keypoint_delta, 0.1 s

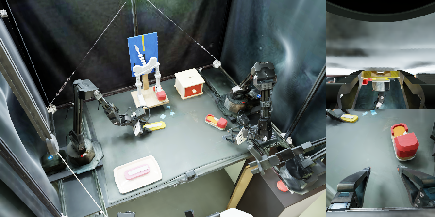R 347 1108 845, -72 50 48, 64 20 74, 60. L -84 1144 923, 79 57 22, -27 1 96, 51. Camera 1153, 0 73 68, 100 0 0

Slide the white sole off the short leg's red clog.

R512501519501489513494475510 L496502501500505489495505515
